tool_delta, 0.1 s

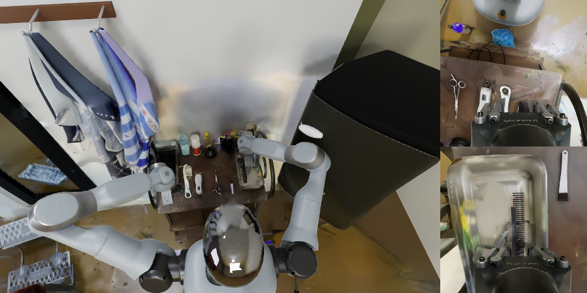R 143 1261 726, 1 99 12, -100 1 -4, 24. L -205 1114 492, 6 98 21, -97 11 -23, 42. Camera 1277, 0 82 57, 100 0 0

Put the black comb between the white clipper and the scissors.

R496499476500500500476 L501501500500500500501
